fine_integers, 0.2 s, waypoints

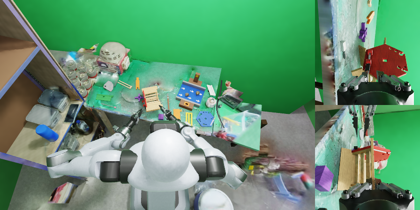R 479 -10 110, 79 61 -10, 10 3 99, 6. L 464 127 75, 84 -51 -17, 23 6 97, 20. Camera -128 30 1247, 48 -2 -88, -2 -100 1
47903,-973,10988,9142,17605,16260,595,46369,12670,7484,14676,10040,6217,1985

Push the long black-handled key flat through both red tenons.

47531,-1029,10530,8919,17406,16365,0,46402,12680,7515,14661,10044,6200,2050
